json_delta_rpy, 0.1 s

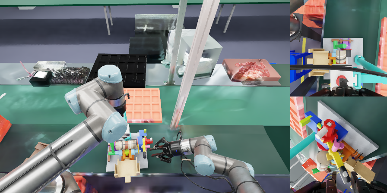R 297 -14 139, 1 87 -49, -71 -33 -62, 30. L 340 146 339, -1 -2 -100, 99 14 -1, 1. Camera -59 10 974, 68 4 -73, 5 -100 0

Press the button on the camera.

{"right": {"position": {"x": -0.6, "y": 0.0, "z": -0.3}, "rotation": {"roll": 0.2, "pitch": -0.4, "yaw": 0.0}}, "left": {"position": {"x": -0.1, "y": -0.7, "z": -0.9}}}
